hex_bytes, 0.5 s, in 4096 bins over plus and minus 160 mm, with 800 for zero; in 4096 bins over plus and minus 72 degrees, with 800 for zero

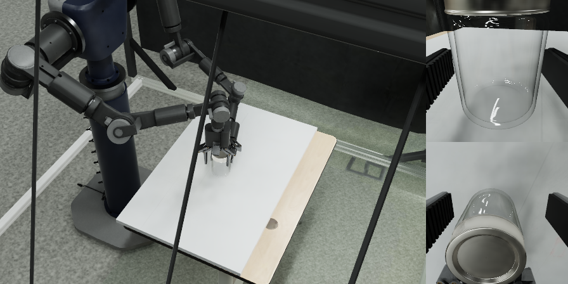R 15 1494 1377, -1 100 3, -99 -1 11, 75. L 34 1536 1435, -17 8 -98, -99 1 17, 71. Camera 1587, 0 71 71, 100 0 0

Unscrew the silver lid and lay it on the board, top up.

7BB7B882480C816856004800800800800800800951
